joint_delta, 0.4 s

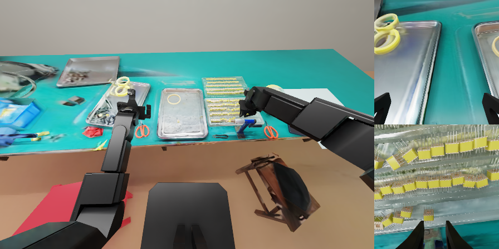R joints -48 35 69 -65 -73 -30 68, 608 -298 55, 2 0 -100, -7 -100 0, 23. L joints 6 -9 0 91 0 0 -39, 611 270 119, 85 9 -52, 1 -99 -16, 99. Torso joints 60. Base. Camera 220 24 596, 51 -1 -86, 0 -100 2

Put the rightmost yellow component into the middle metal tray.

R504498502504499500498501 B500500500
